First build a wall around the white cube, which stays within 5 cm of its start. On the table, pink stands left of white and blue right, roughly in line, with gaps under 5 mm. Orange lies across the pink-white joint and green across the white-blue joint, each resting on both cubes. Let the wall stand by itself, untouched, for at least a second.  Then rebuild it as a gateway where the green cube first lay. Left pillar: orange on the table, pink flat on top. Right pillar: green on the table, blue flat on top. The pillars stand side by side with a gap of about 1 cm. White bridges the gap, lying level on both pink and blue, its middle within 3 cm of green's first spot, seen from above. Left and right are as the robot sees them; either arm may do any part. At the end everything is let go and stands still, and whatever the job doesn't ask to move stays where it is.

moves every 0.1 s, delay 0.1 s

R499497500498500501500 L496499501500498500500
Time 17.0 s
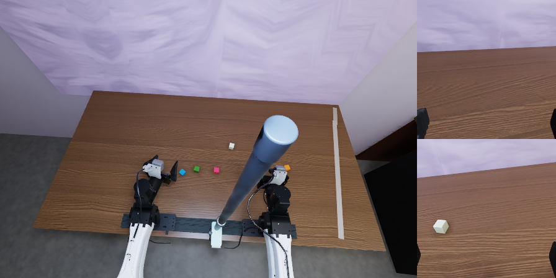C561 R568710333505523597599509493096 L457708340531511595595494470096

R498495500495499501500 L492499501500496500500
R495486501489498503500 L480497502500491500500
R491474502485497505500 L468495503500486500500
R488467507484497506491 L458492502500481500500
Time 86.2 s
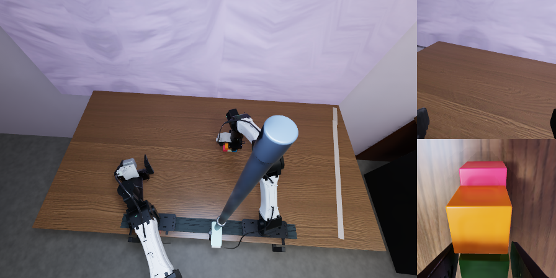C561 R537745373501600500504500600039 L423702338476512596597494525096

R498490506503500501520
R498481507503500501511
R498474507503500501500
R500466502501500501500
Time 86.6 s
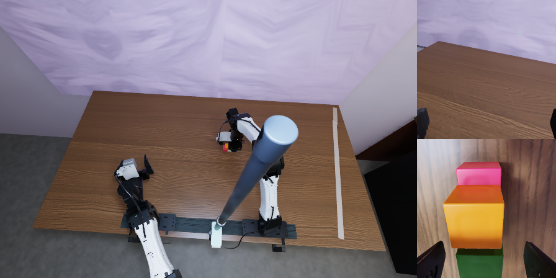C561 R537744374501600501504499600058 L423702338476512596597494525096

R502462496500500500500
R504465491499500500514
R505466490499500500514
R503472493500500500508
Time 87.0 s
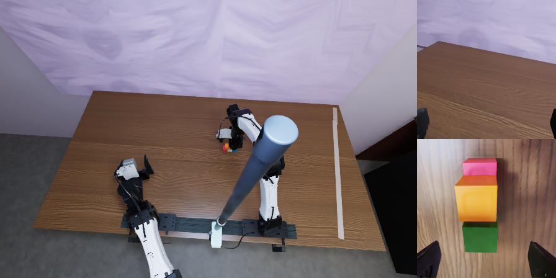C561 R537738374501600498504501600068 L423702338476512596597494525096

R502477497
R501482499
R501484500503500501500
R501484502504500501500
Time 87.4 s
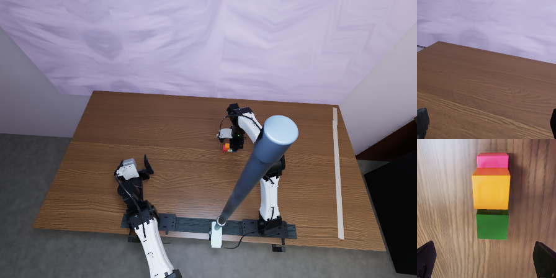C561 R538735372502600496504504600072 L423702338476512596597494525096

R500484503504500502500
R500485502504500501500
R500490501
R501497501
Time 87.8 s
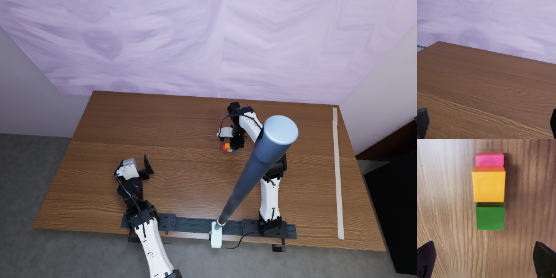C561 R538731373501600499504501600072 L423702338476512596597494525096

hold
R501503500
R501503500
R501503500
R501503500
R501503500
R501503500
R501503500
R501503500
R501503500
R500502500
R500502500
R500502500
R501502500
R500502500
R500502500
R499506500
R499509501
R498520502
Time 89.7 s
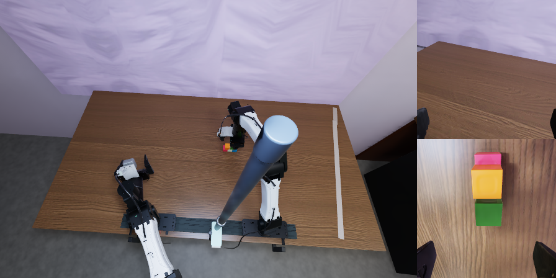C561 R538731373501600501503499600072 L423702338476512596597494525096

R497530502
R497536502
R497535503
R496526504
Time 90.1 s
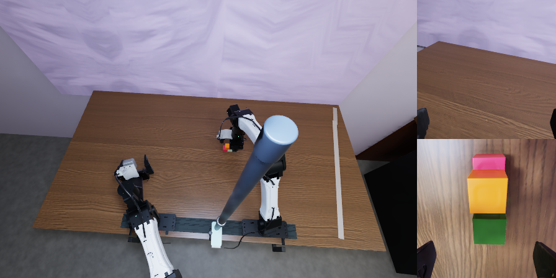C561 R538738373502600499503501600072 L423702338476512596597494525096

R496519504
R497511504
R497507502
R497506501500501501483
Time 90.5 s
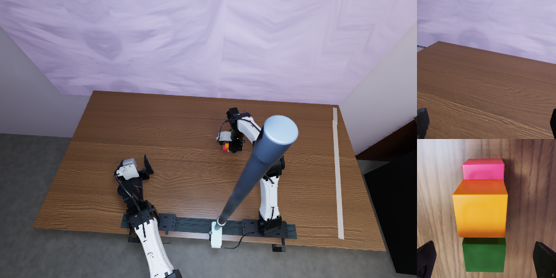C561 R537743373501600500503500600072 L423702338476512596597494525096

R498505499499501500483
R498505499499501500490
R498506498
R498504499
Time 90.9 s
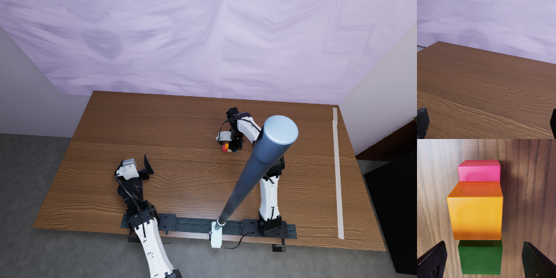C561 R537743374501600500503500600056 L423702338476512596597494525096

R498503499
R498501499500500500478
R499501499500500500478
R499500499500500500488
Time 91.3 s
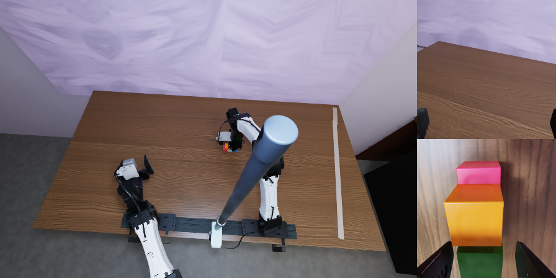C561 R537744374501600500504500600041 L423702338476512596597494525096

hold
hold
hold
R500500500500500500466
R500500500500500500466
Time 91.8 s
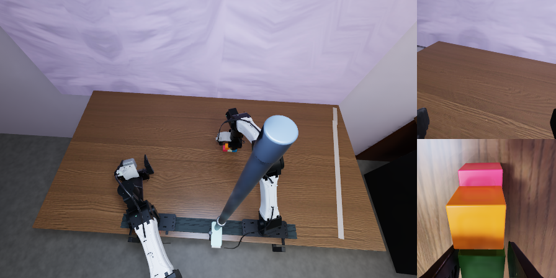C561 R537744374501600500504500600030 L423702338476512596597494525096

R500500500500500500477
R500500500500500500477
R500500500500500500477
R499496503501500501490
R498492506502500501490
R499479507503500502490
R499466508504500502490
R497456505503500502490
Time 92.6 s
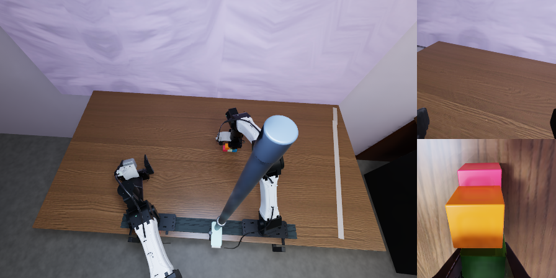C561 R537744374501600500504500600025 L423702338476512596597494525096

R495449501503500502490
R485454489
R475460477501499501490
R476468478
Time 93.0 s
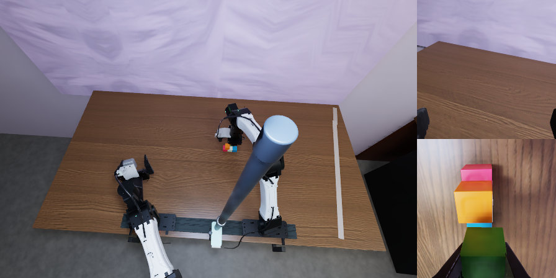C561 R534736374501600501504499600025 L423702338476512596597494525096

R475478475
R477486473499502500490
R473489470
R477487478
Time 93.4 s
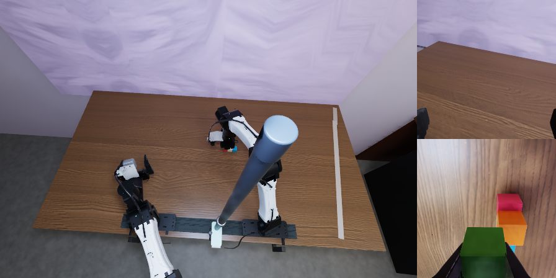C561 R525733366502600499501501600025 L423702338476512596597494525096

R476487478502502502490
R475488480503502502490
R470490477503502502490
R473490483503502503490
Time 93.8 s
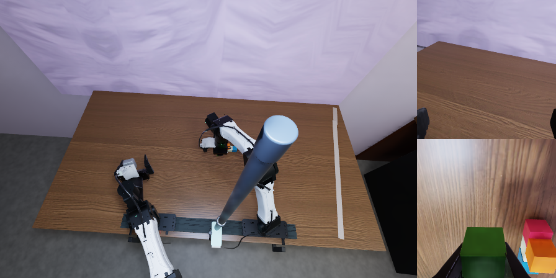C561 R516735358504600497501503600025 L423702338476512596597494525096

R472492483504502503490
R472494484504503503490
R471495482504503504490
R473494485504502504490
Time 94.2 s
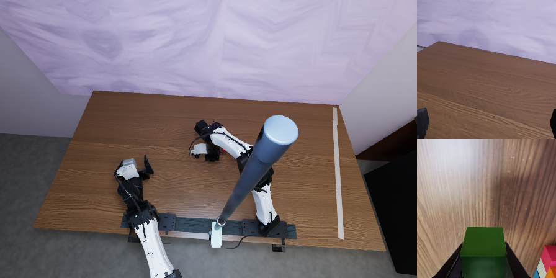C561 R507737351505600497500503600025 L423702338476512596597494525096

R477494489503502504490
R481493493503503504490
R483493495503503503490
R484494494502502503490
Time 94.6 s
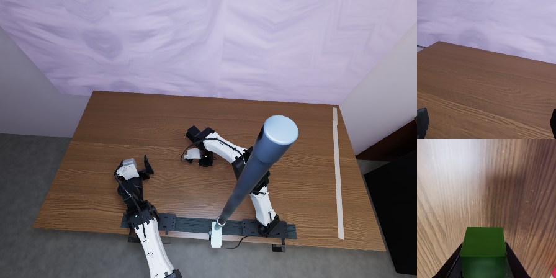C561 R500738346504600498500502600025 L423702338476512596597494525096

R486495495502501503490
R488496497502501503490
R492496500502501503490
R493497500
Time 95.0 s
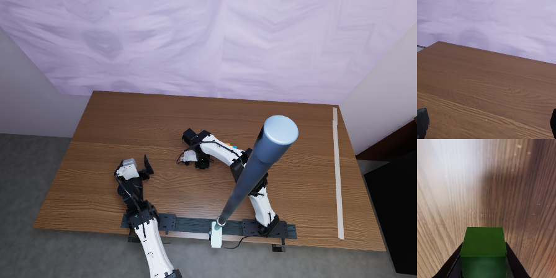C561 R496738344503600499501501600025 L423702338476512596597494525096

R493498499
R491498497
R492498497
R494498498
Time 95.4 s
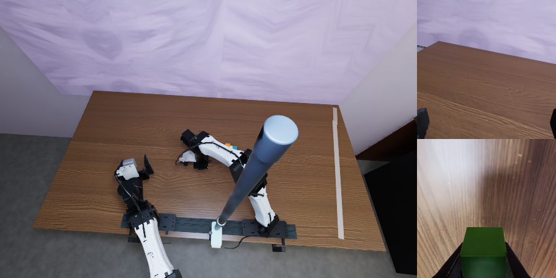C561 R494738343503600500501500600025 L423702338476512596597494525096

R496498500
R498498502
R498498502
R498498502
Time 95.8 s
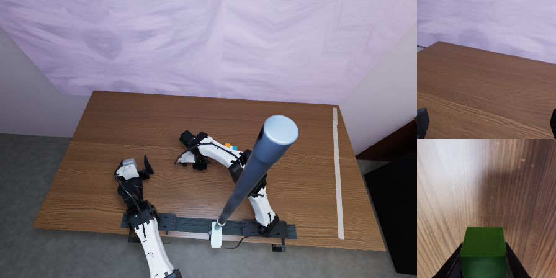C561 R494738342502600500501500600025 L423702338476512596597494525096

R498498502
R498498501
R498498501
R498498501
R499498501
R499498501
R499498501
R499498501
R499498501
R499498501
R499498501
R499499501
R499499501
R499499501
hold
R499499501
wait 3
R500503500
R500507500
R501517500
R502528499
R504536497
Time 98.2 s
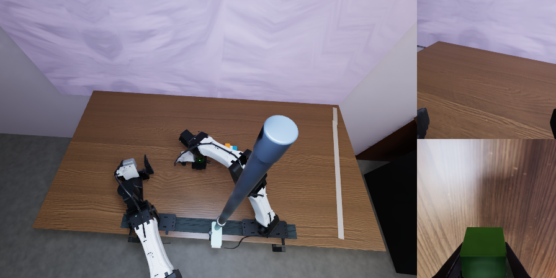C561 R492739344500600502501498600025 L423702338476512596597494525096

R505540496498500497490
R504534497498500497490
R504528497
R504519497
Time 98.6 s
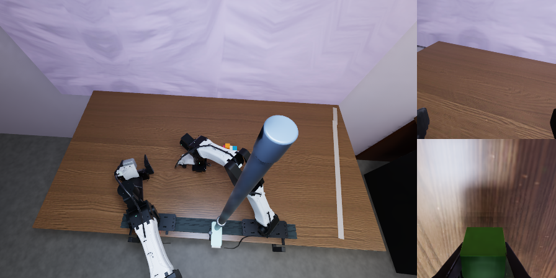C561 R492747344500600502501498600025 L423702338476512596597494525096

R506514496
R507513495498500497490
R508513494497500497490
R508513493497500497490
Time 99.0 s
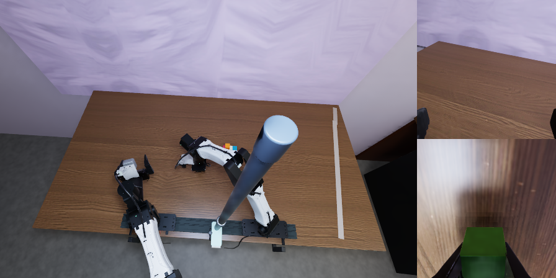C561 R491748344499600503501497600025 L423702338476512596597494525096

R508513493497500497490
R507511494497500497516
R504507497498500498516
R502502499499500499514
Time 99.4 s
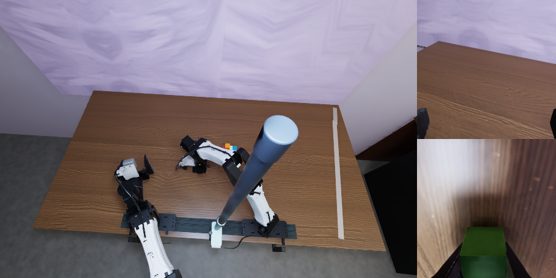C561 R493751343501600500501500600032 L423702338476512596597494525096

hold
hold
hold
R498496501501500501516
R496492503502500502516
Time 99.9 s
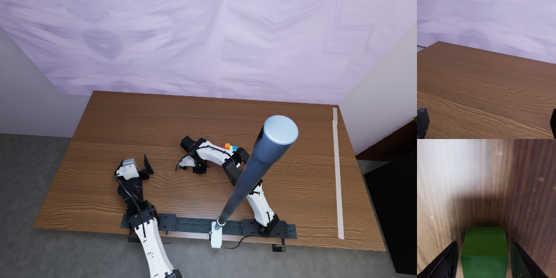C561 R493751343502600500501500600042 L423702338476512596597494525096

R496479504502500502509
R495467505502500503500
R501457510503500503500
R506450516503500503500
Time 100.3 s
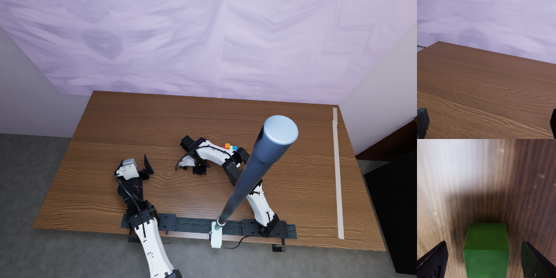C561 R493749342502600499501501600054 L423702338476512596597494525096

R518454522503500503500
R527460528502500502500
R532469527
R532473526501498500518
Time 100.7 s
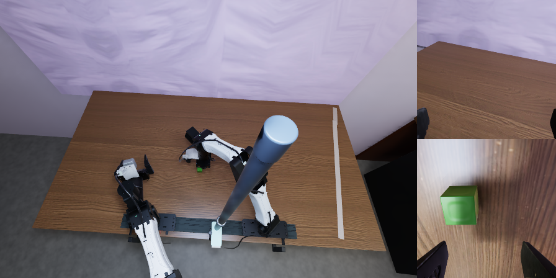C561 R499741349501600499504501600054 L423702338476512596597494525096

R531474526502496501518
R531474529503496501509
R523476523503496502500
R523476524503496501500
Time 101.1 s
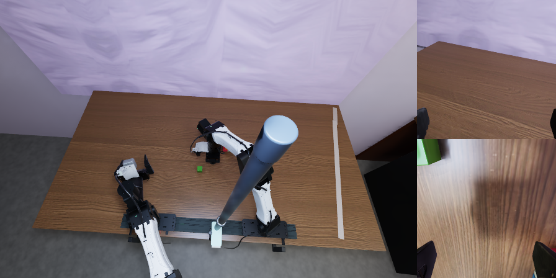C561 R511739356502600497505503600072 L423702338476512596597494525096

R524477525503496501500
R525479527503496501500
R523483522502497501500
R522488519
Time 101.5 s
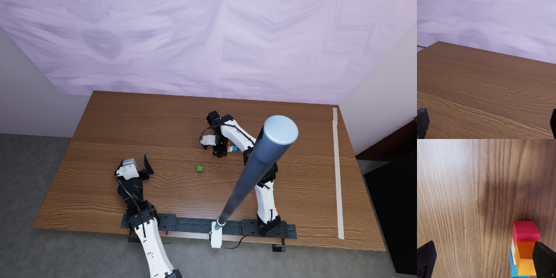C561 R519735364501600499505501600072 L423702338476512596597494525096

R517491514500497499500
R513493513500497499500
R511495511500497499500
R510495509
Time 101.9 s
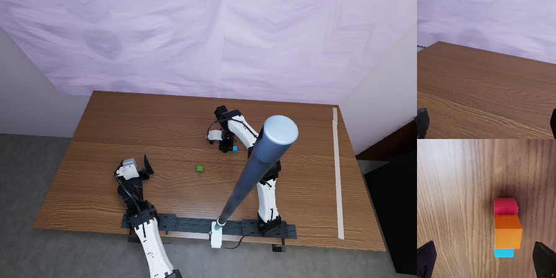C561 R525733369500600500505500600072 L423702338476512596597494525096

R509495508
R507495506
R506495506
R506495506
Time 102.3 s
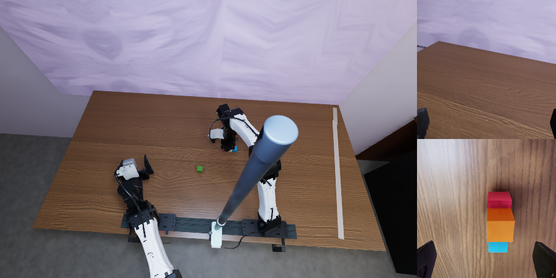C561 R527732370501600499504501600072 L423702338476512596597494525096

R507495508
R507495508
R506496506
R503496503
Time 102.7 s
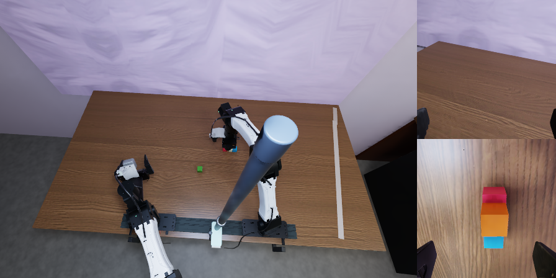C561 R528732372501600500504500600072 L423702338476512596597494525096

R502496502
R501496502
R501496502
R501497502
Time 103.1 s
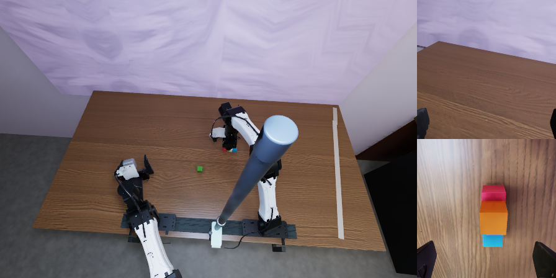C561 R529732372501600499503501600072 L423702338476512596597494525096

R502499502
R502500501
hold
hold
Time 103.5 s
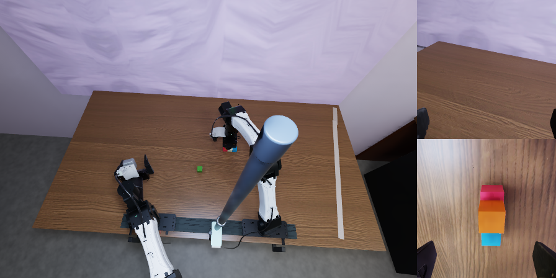C561 R529731372501600499502501600072 L423702338476512596597494525096

hold
hold
hold
hold
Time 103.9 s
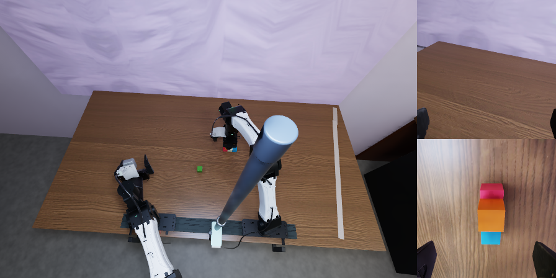C561 R529731372501600500503500600072 L423702338476512596597494525096

R500503501
R500507502
R500517503
R500527505
R500533504
R500535502
R500528502
